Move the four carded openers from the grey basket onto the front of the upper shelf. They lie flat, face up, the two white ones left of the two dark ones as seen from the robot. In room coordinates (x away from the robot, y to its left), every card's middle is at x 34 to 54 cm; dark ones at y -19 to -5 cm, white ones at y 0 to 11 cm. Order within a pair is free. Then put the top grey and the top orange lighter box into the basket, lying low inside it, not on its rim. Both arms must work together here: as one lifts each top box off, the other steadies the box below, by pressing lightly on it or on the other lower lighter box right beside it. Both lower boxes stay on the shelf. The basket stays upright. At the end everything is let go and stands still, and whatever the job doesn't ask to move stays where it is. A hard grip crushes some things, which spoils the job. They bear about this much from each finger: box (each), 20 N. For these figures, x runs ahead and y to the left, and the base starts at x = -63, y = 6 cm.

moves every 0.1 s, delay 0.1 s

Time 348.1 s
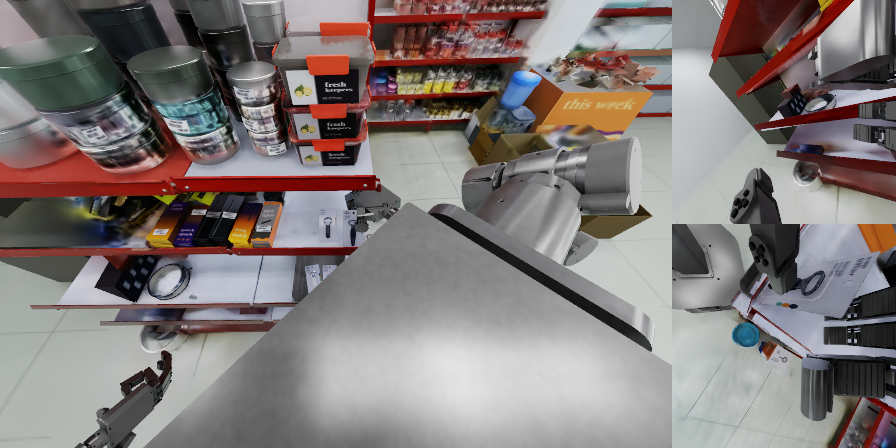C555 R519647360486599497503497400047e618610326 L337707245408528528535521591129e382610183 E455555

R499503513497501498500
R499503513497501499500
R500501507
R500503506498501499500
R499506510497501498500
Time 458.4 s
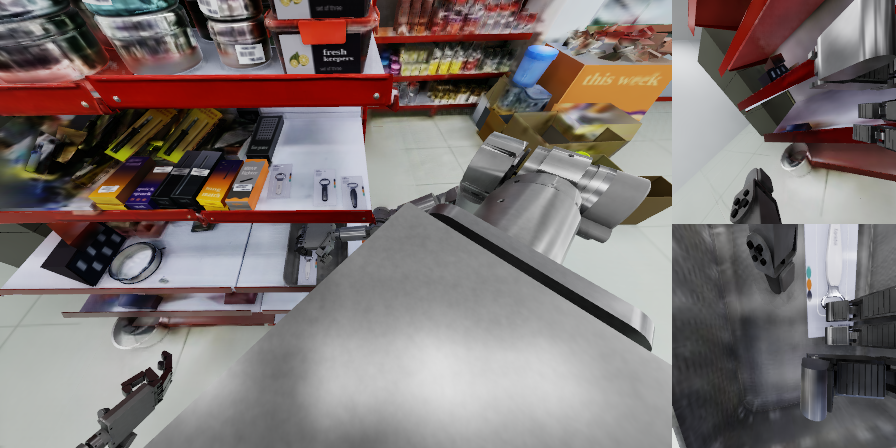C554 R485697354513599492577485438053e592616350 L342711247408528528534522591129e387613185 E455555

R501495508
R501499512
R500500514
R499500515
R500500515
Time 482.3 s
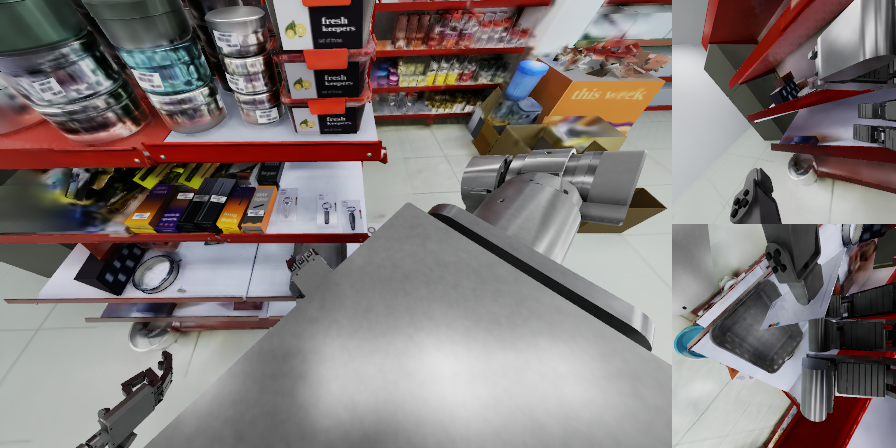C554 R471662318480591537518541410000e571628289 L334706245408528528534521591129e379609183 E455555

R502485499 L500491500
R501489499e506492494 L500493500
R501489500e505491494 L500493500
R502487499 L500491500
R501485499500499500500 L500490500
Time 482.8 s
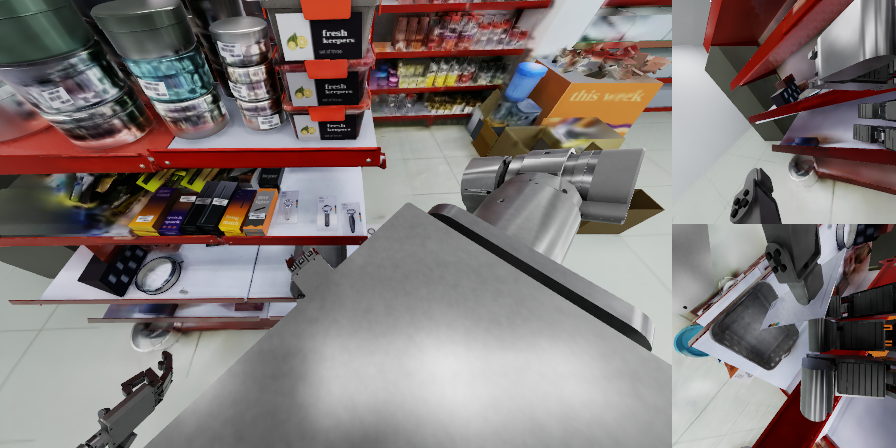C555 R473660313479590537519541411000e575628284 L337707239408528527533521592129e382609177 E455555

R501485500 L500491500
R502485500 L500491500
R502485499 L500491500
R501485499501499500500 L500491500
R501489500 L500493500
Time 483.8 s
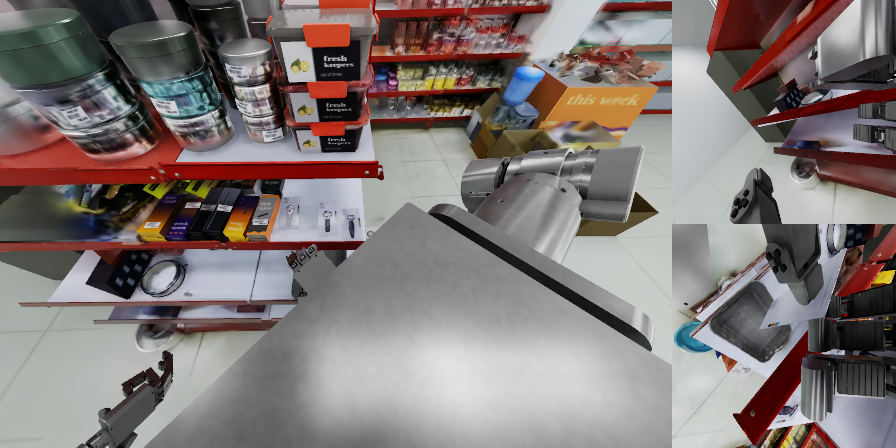C555 R479655322480590538518542411000e582628291 L339708251408528529535521591129e383610188 E455555

R501485500 L500490500
R501485500501500500500 L500490500
R501489499e505492494 L500493500
R502489499e505491494 L500493500
R502486500 L500492500
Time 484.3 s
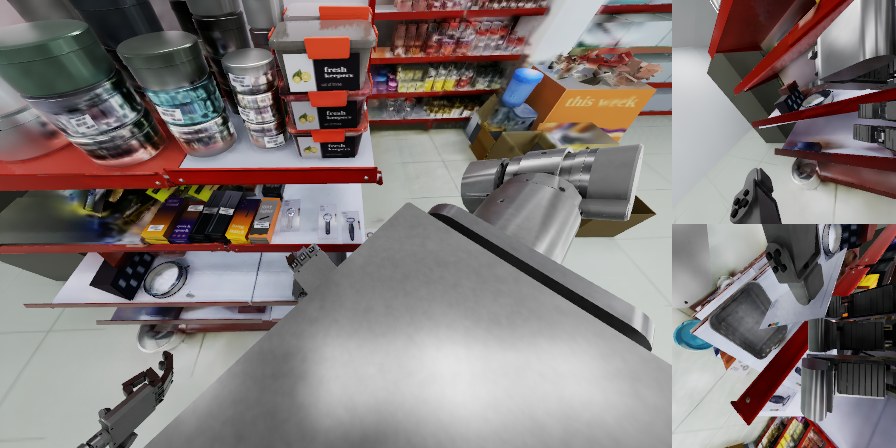C554 R477653317479590539520543412000e582628287 L337709246408528528534521592129e382611184 E455555

R501485500500499501500 L500491500
R501485499 L500491500
R502485499 L500491500
R502485500 L500490500
R502485500501500500500 L500490500
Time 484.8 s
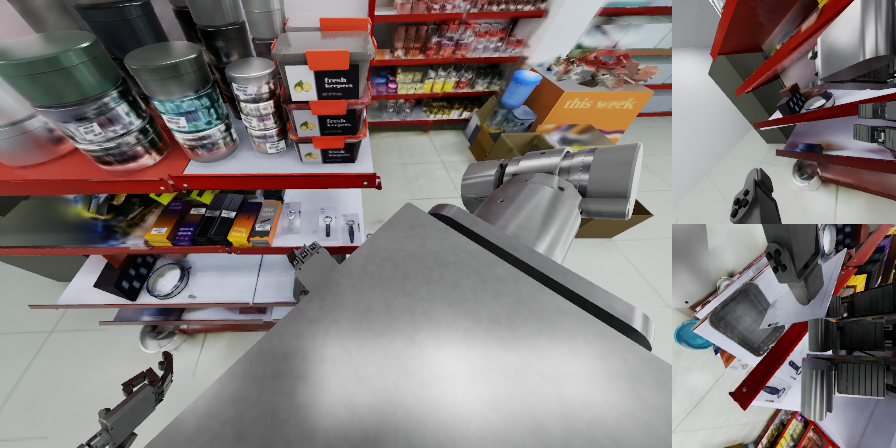C554 R478655315478590539519543412000e584632284 L337713244408528528535521591129e382615182 E455555

R501489499 L500493500
R501491499 L500497500
R501490500
R501491500
R501492500
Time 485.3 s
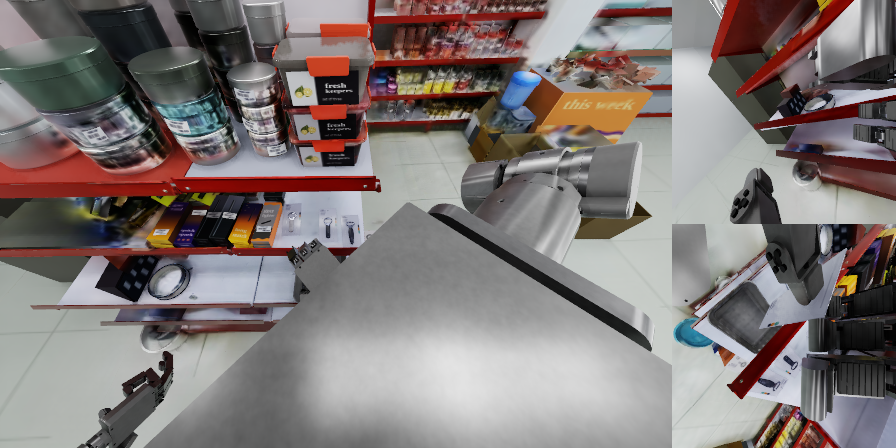C555 R479645315478589540519544412000e585626283 L338708245408528528535522591129e382610183 E455555

R501492500500499500500
R500493499e505497494
R500494499e504497492
R501494500
R501494501
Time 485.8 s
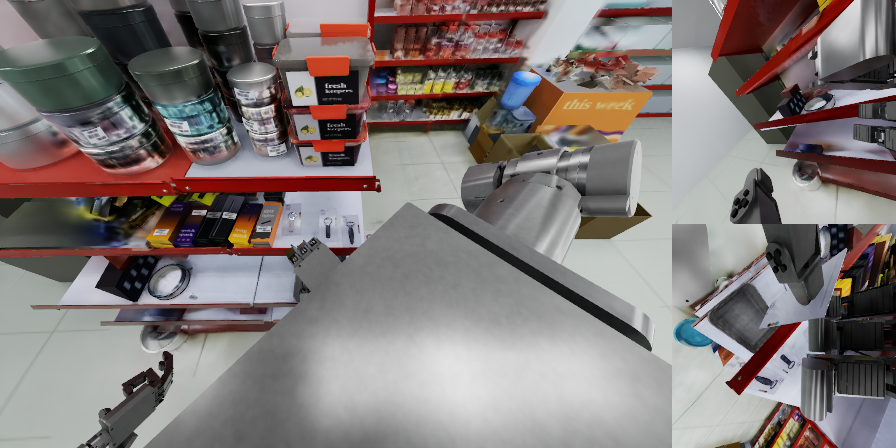C555 R479642315478589539520543412000e587625282 L338708245408528528535522591129e382610183 E455555

R501495500
R501496500
R500496500
R500496500
R501496500
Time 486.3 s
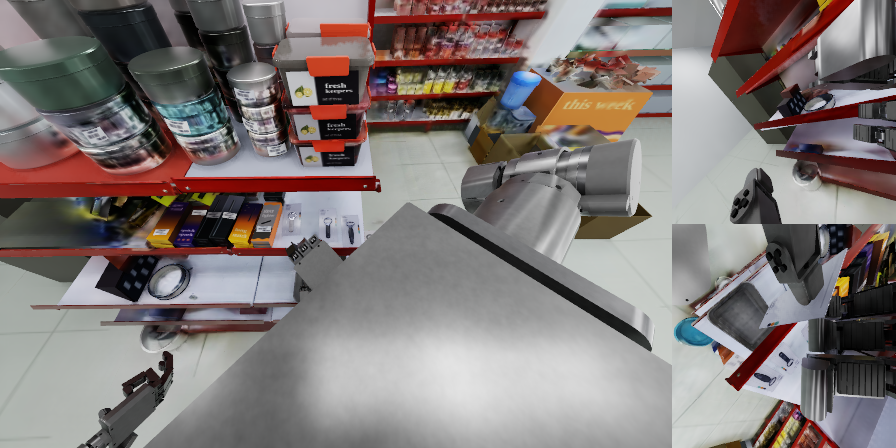C555 R479640315478589539520544412000e587625281 L338708245408528528535522591129e382610183 E455555

R501497500
R500497500
R500497500
R500497500
R500497500501500500500
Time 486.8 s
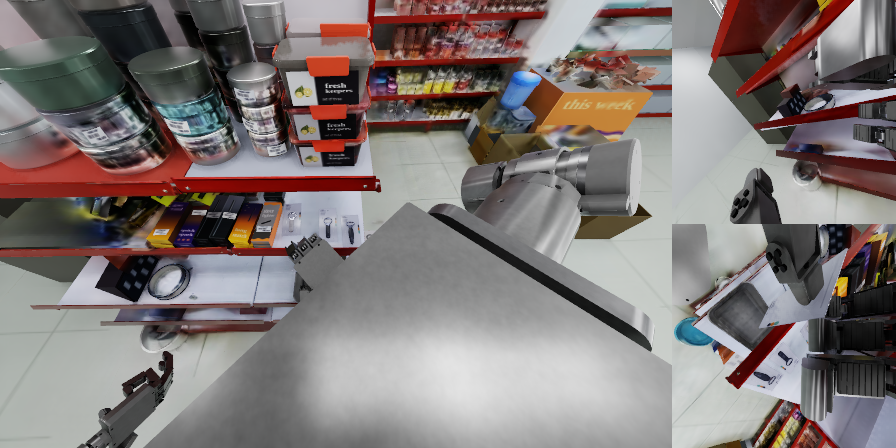C555 R480638315478589539520544412000e588625281 L338708245408528528535522591129e382610183 E455555

R501497500
R501497500
R500497500
R500497500
R500497500
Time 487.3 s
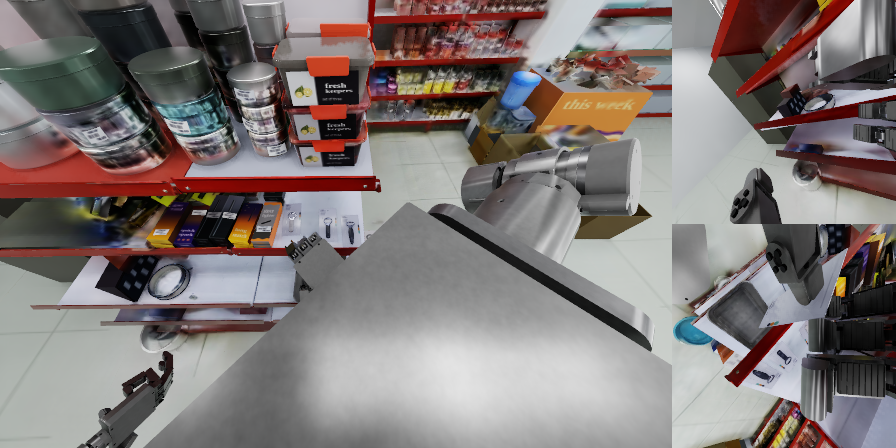C555 R480637315478589540520544412000e588625281 L338708245408528528535522591129e382610183 E455555

R500498500
hold
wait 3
R495498500505499500500
R489496499510498499500
R490497499509498499500
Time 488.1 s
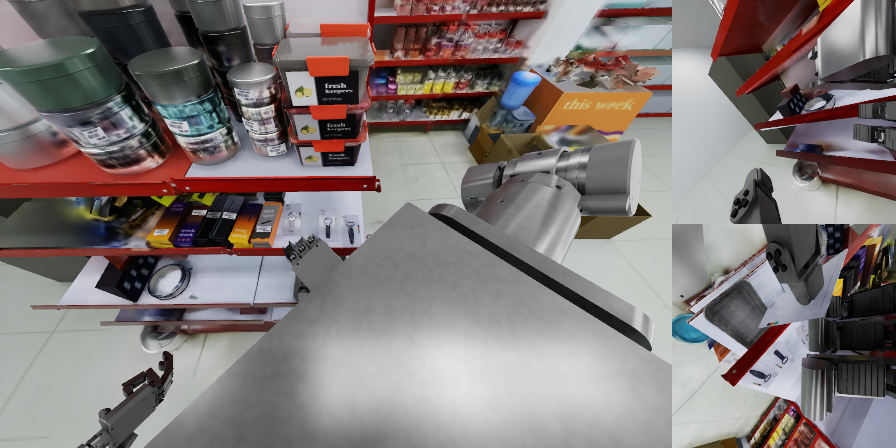C555 R478636314478587544521548415000e587625281 L338708245408528528535522591129e382610183 E455555

R489497500509498500500
R487496499511498499500
R490496499509499499500
R490497500509499500500
R487497499511498499500e484505519
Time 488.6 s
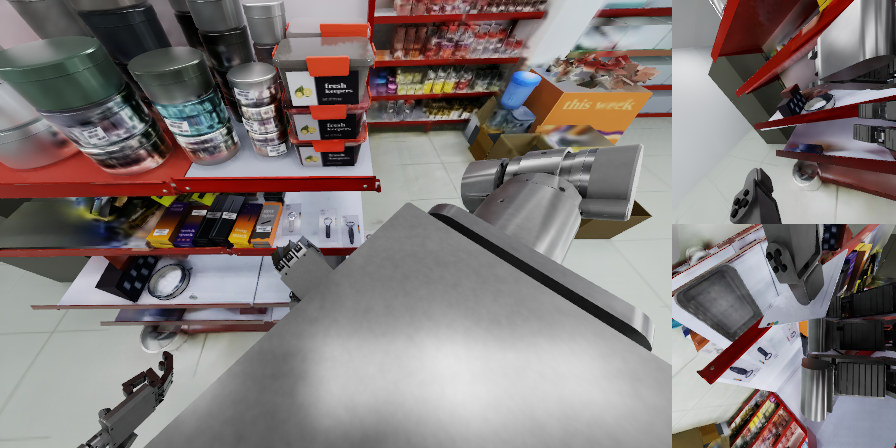C555 R472635314477578558525562426000e581627285 L338708245408528528535521591129e382610183 E455555

R490496499509498499500e486505519
R490497500508498500500
R488497499511498499500
R490497499509499499500
R495498506504500500500
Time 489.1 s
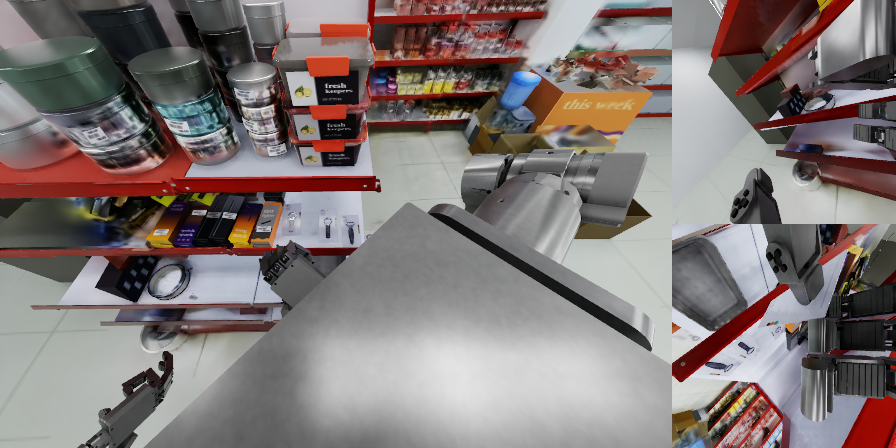C555 R466634313476566571529575440000e574629293 L338708245408528528535522591129e382610183 E455555

R499500512e495502517
R500501514500500501500e496502518
R500501514
R500501512501501501500
R500501513
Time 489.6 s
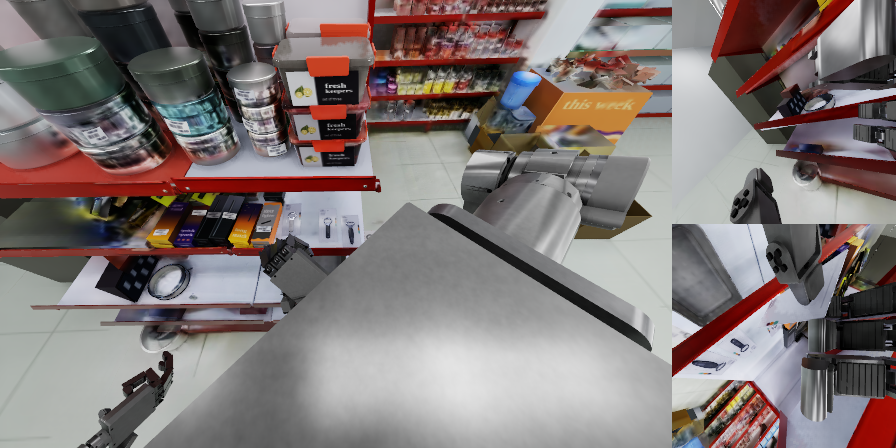C555 R465634319476564573527576442000e572630299 L338708245408528528535522591129e382610183 E455555

R500500514
R501501514500501501500
R501501513
R500501512
R500502512
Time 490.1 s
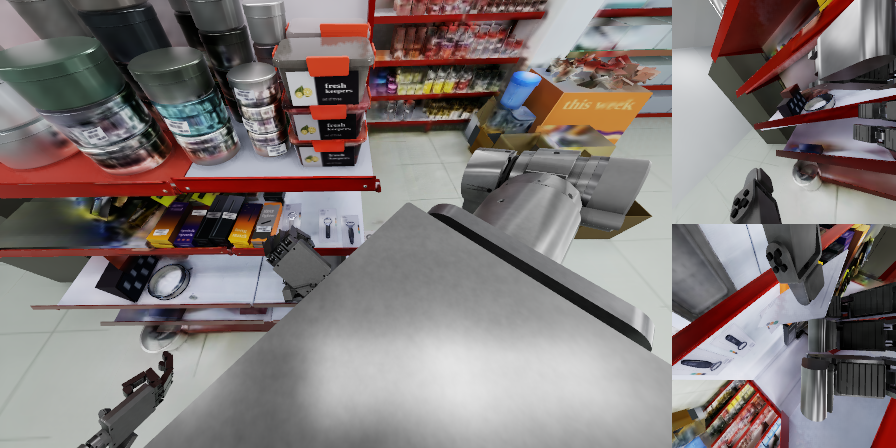C555 R466635326476563573526577442000e572630303 L338708245408528528535521591129e382610183 E455555

R500503513500501501500
R500503513499501501500
R500503513498501501500
R500503510
R501503511
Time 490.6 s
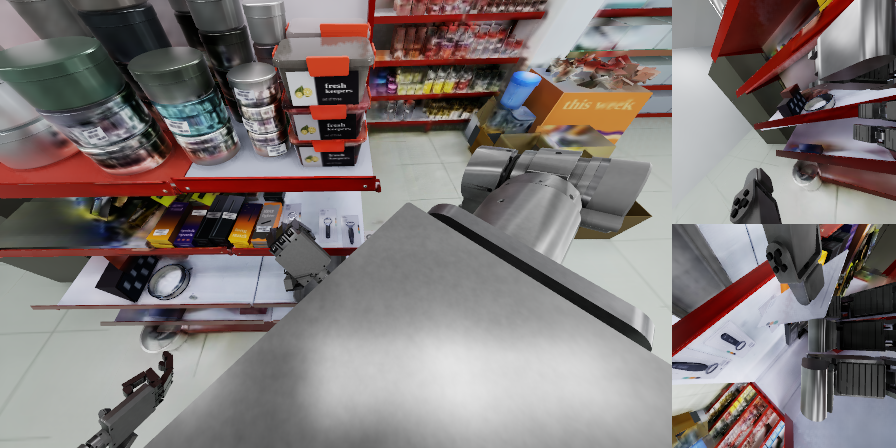C555 R465636333476564573524576440000e572630306 L338708245408528528535521591129e382610183 E455555

R501503513499501500500
R500503513498501501500
R500504513
R500503511499501500500
R500501511
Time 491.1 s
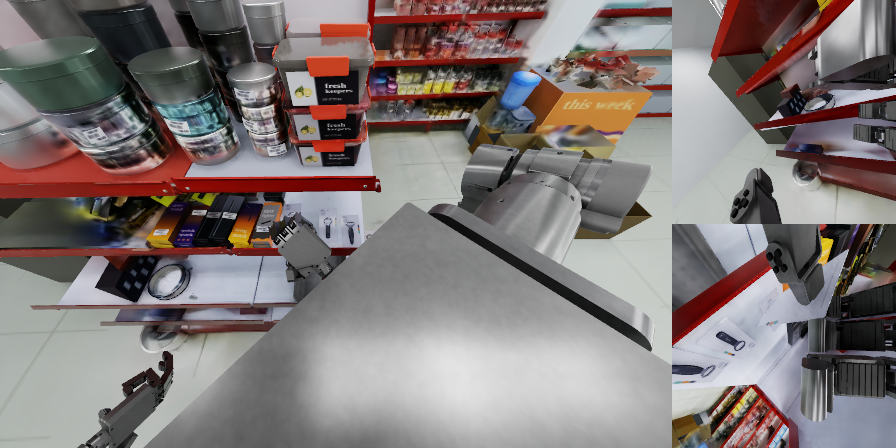C555 R466639339476566571522575438000e572630309 L338708245408528528535521591129e382610183 E455555

R500500513498501501500
R501500514
R500500514498501501500
R500500514
R500500513498501500500
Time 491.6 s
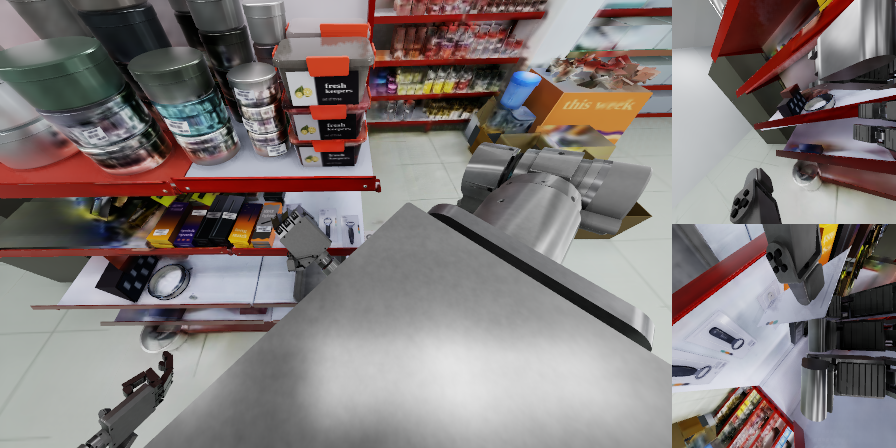C555 R466639347476568570520574435000e572629312 L338708245408528528535521591129e382610183 E455555

R500500514498501501500
R500499511
R500499511499501500500
R500500513498501500500
R500500514498501501500
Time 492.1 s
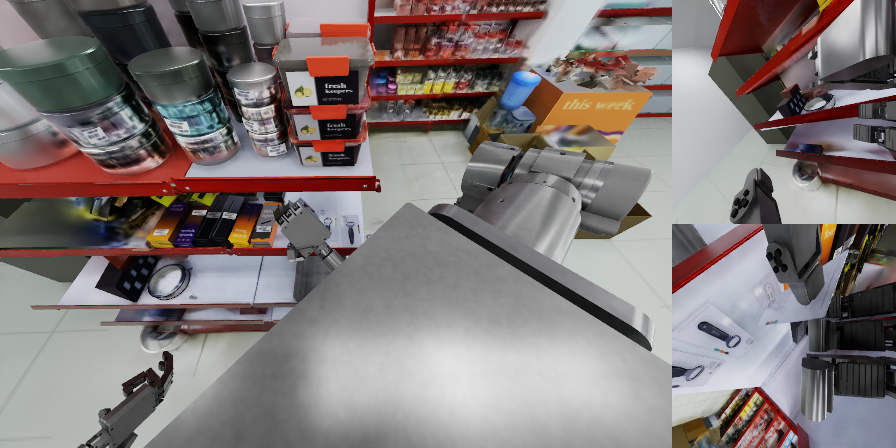C555 R466639353477570568518572433000e572629315 L338708245408528528535521591129e382610183 E455555

R501500514498501501500
R501499513498501501500
R500500513
R500500514498501501500
R500500512
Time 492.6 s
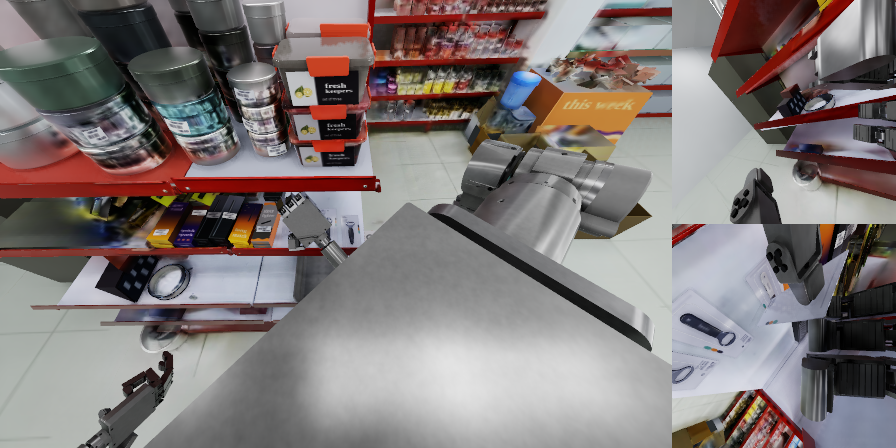C555 R466639361477572566516570430000e572628318 L338708245408528528535521591129e382610183 E455555

R500499511498501500500
R500498513497501500500
R500499514497501501500
R500500513497501501500
R500499513
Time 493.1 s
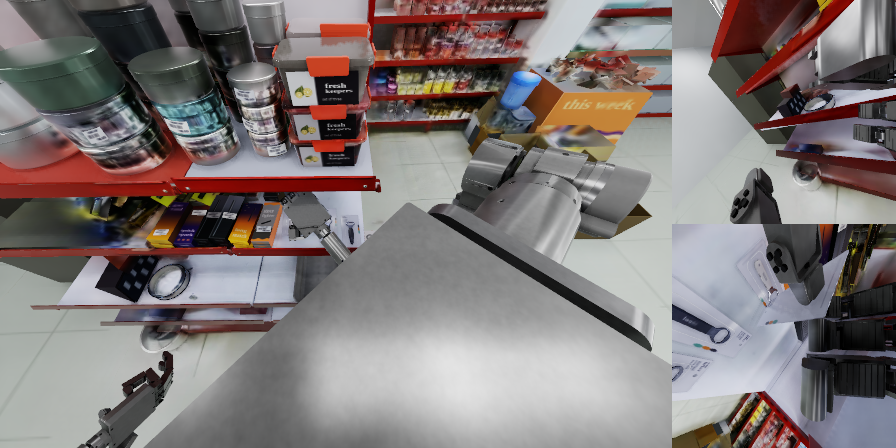C555 R466639368477575563514566426000e572628320 L338708245408528528535521591129e382610183 E455555

R500499514498501500500
R500499509
R500499508498500501500
R500499512497501501500
R500499514497501500500
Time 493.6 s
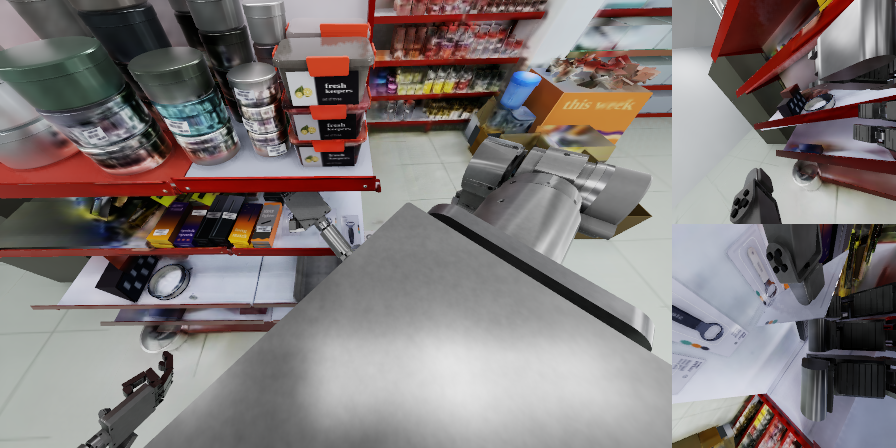C555 R466639374477577560512563424000e572627322 L338708245408528528535521591129e382610183 E455555

R500499514497501501500
R501499514497501501500
R500499513497501500500
R500499508
R500501508498500501500
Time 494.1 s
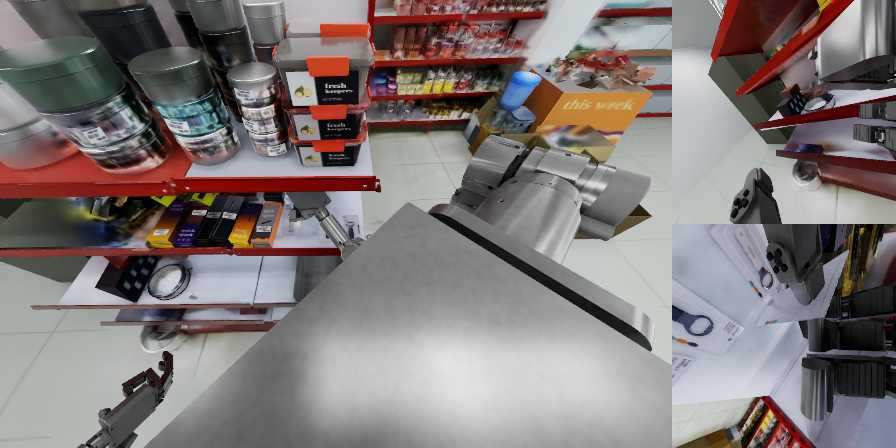C555 R466639381478580556510559420000e571627325 L338708245408528528535521591129e382610183 E455555

R500504511496500501500
R501505513496501500500
R500504513496501500500
R500503511496501500500
R501505500497501501500
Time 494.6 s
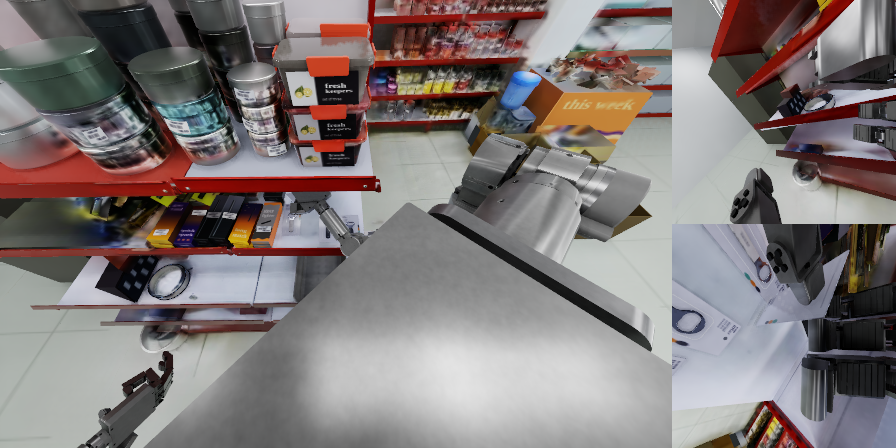C555 R466641387478583551509554416000e571626327 L338708245408528528535521591129e382610183 E455555

R502507491498502501500
R503508490498502500500
R502509489497501500500
R502509489497501501500
R503509489497502501500
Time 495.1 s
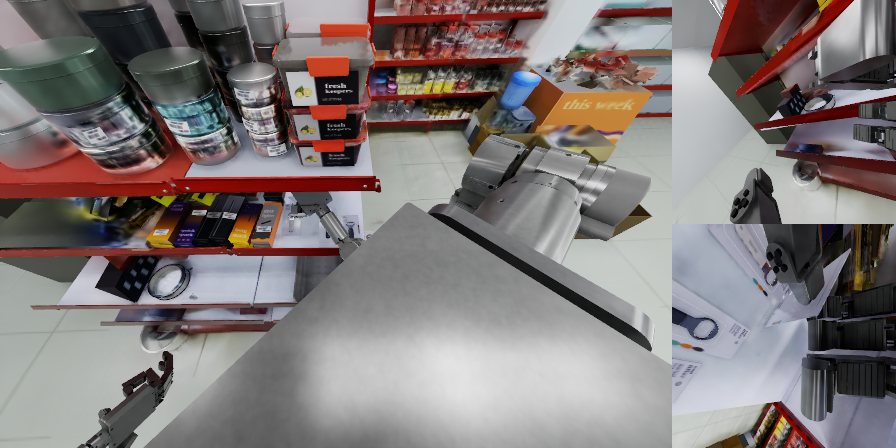C555 R468644384478585549505551414000e570627323 L338708245408528528535521591129e382610183 E455555

R503508490497502501500
R502509489496502501500
R502509489496502500500
R501507491497501500500
R501508492497501501500
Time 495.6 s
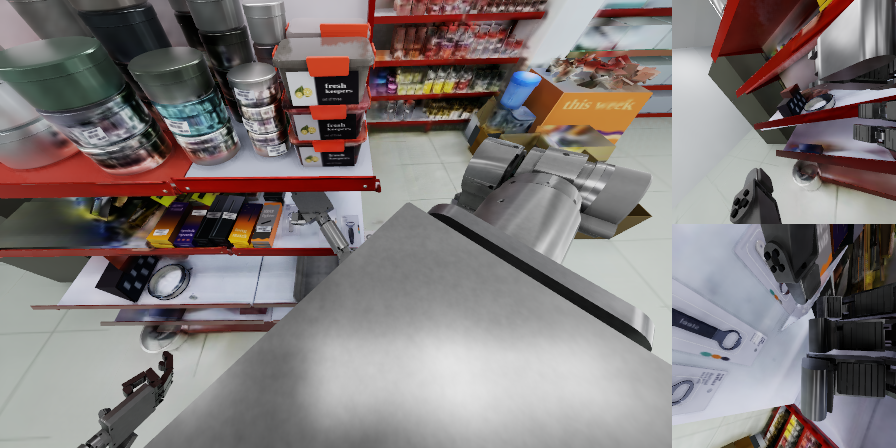C555 R469648378479587545502546411000e569628318 L338708245408528528535521591129e382610183 E455555

R502509492497502501500
R502509492497502500500
R501508492497501500500
R501507493497501501500
R501507495
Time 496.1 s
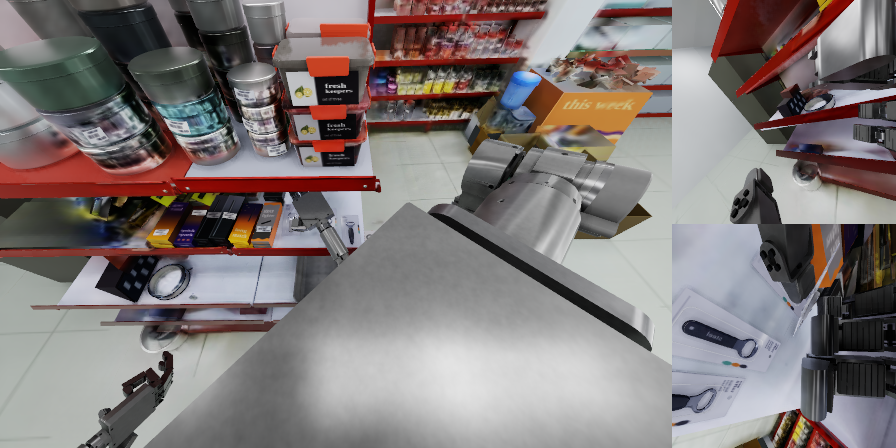C555 R470653374479589541499541409000e569629314 L338708245408528528535521591129e382610183 E455555

R501504497498501500500
R501504497
R501506497498500500500
R501506497
R500505497498501500500
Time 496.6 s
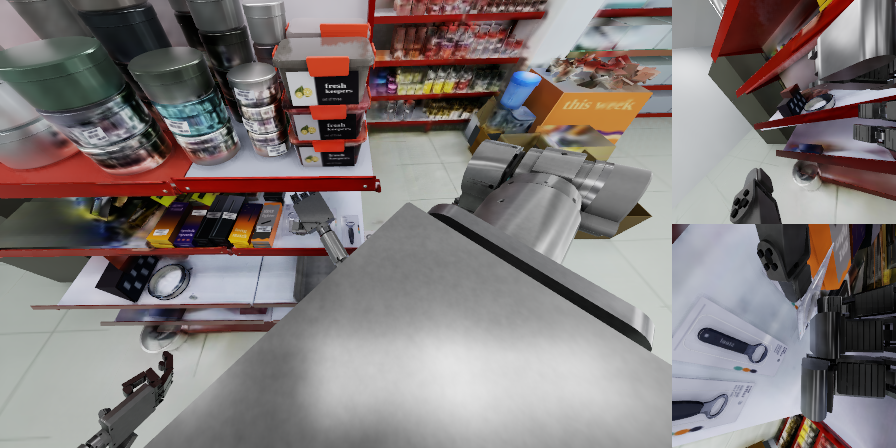C555 R470656371479590538498539408001e568629312 L338708245408528528535521591129e382610183 E455555

R500504497
R501504498
R501504498499501500500
R500503498
R500503499498500500500
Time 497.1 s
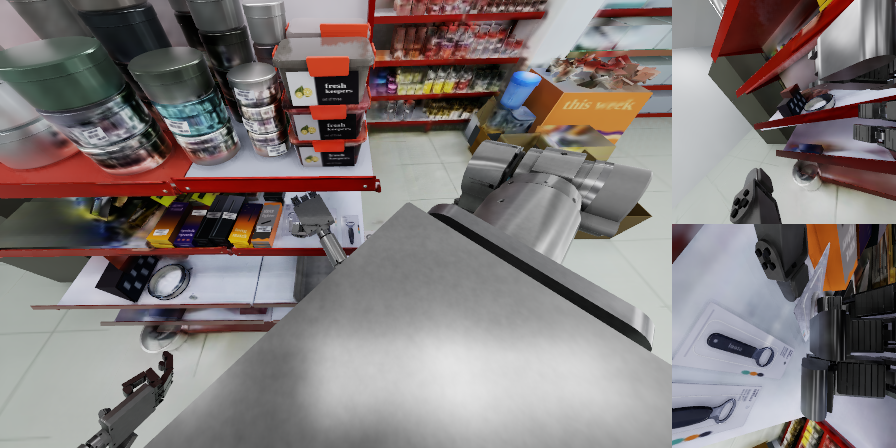C555 R470658370479591537497537407002e567629311 L338708245408528528535521591129e382610183 E455555

R501503499
R501502498
R500502499499501500500
R500502499
R500502499
